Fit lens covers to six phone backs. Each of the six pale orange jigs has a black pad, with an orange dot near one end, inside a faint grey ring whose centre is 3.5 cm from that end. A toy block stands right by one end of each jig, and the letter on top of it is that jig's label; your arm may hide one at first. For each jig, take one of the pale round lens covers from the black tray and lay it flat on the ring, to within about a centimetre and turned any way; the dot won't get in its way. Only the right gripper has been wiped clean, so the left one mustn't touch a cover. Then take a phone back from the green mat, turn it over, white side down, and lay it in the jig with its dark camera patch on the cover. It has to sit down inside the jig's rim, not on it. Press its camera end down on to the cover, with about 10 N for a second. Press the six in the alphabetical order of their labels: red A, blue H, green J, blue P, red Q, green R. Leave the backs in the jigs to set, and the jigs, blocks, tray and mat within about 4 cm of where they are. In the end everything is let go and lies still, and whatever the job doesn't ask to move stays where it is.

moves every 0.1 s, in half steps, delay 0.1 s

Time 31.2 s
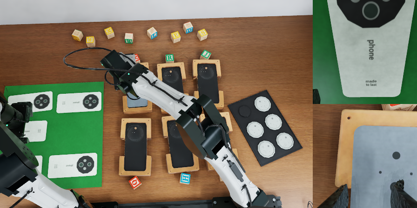C570 R478718360492585552599502511026 L392721311502600499497501600091

R527498535502506497493
R525494531504506498500
R525492531504508498500
R528492530504508498500
R528492530504508498500
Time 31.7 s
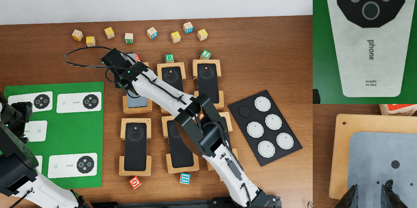C570 R478720362492585552599502512016 L392721311502600499497501600091

R528492530504508498500
R527502525502508497500
R521512516501506496500
R512520503499502494500
R508524498497502493500
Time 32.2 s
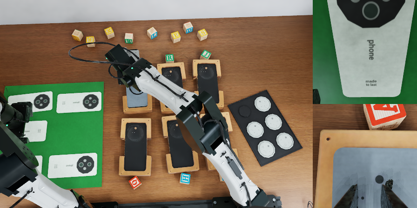C570 R481720365494585552600502509016 L392721311502600499497501600091

R512538489493500493500
R517554482488500490500
R522574474483500486500
R528594466478500483500
R525592466479500484500
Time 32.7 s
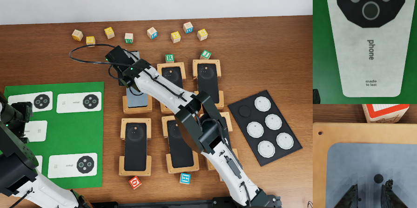C570 R481722365495586551600500509016 L392721311502600499497501600091

R525592466481500485500
R525592466481500485500
R527592467481500485500
R528592466481500485500
R528592466481500485500
R528592466481500485500
R528592466479500484500
R528592466479500484500
R525592466481500485500
R525590466481500485500
R527592467481500485500
R527592467481500485500
R528592466481500485500
R528592466481500485500
R528592466481500485500
R528592466481500485500
R528592466479500484500
R528592466479500484500
R514544486493500493500
R501496506504502501500
R501466506508502503500
R498432511512502508500
R504408508512502508500
R513384506512502508500
R560386496513502506506
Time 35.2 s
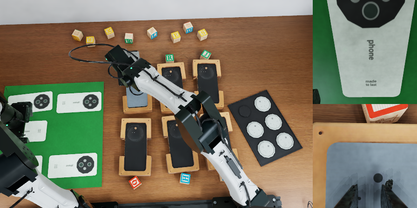C570 R482721364496586550600500509016 L392721311502600499497501600091

R602398491514502507506
R641430478509502501509
R654462470504500498506
R650484462502496497508
R644490456501494496506
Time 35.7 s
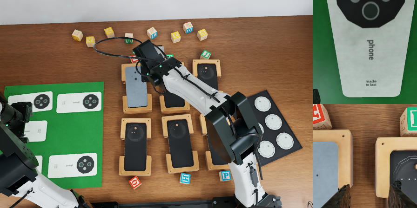C570 R505710362497583555600500505028 L392721311502600499497501600091

R642488455502494497508
R640482458504492498506
R640484458504492498508
R639488457502492497506
R637492456501490498508
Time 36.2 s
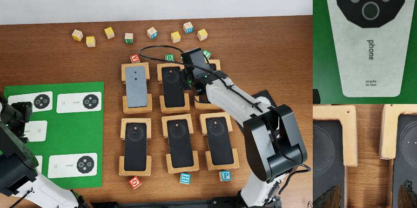C570 R537711355500584555600497504041 L392721311502600499497501600091

R634494457501490498506
R631494457504488498509
R629494458504488498506
R627496457504486498508
R624498457504486498506
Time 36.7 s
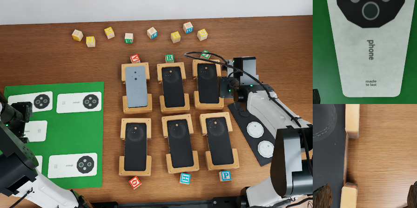C570 R567713348504584554600495501053 L392721311502600499497501600091

R624498457504484498509
R620498460505484496506
R598514461503482499506
R574532460496482502500
R529556467490482508500
